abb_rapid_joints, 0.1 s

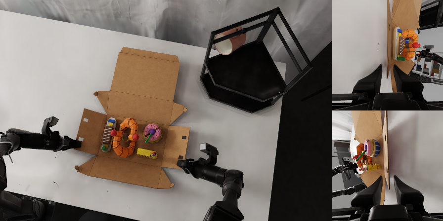R joints -13 103 -39 66 60 -64, 277 -195 51, 15 76 -63, 2 -64 -77, 30. L joints 20 103 -35 -66 60 68, 264 216 51, 19 -75 -63, 2 -64 77, 31. Camera 122 -165 1272, 27 6 -96, 21 -98 0
T_ROB_R: MoveAbsJ [-13.1,103.1,-39.1,66.0,60.3,-63.9], vmax, fine, tool0;
T_ROB_R: g_MoveTo 30.2;
T_ROB_L: MoveAbsJ [19.7,103.1,-35.2,-66.1,60.4,67.6], vmax, fine, tool0;
T_ROB_L: g_MoveTo 31.1;

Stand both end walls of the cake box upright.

T_ROB_R: MoveAbsJ [-12.8,103.5,-39.1,66.4,60.0,-64.3], vmax, fine, tool0;
T_ROB_R: g_MoveTo 30.4;
T_ROB_L: MoveAbsJ [19.6,103.2,-35.1,-66.4,60.2,67.9], vmax, fine, tool0;
T_ROB_L: g_MoveTo 30.3;
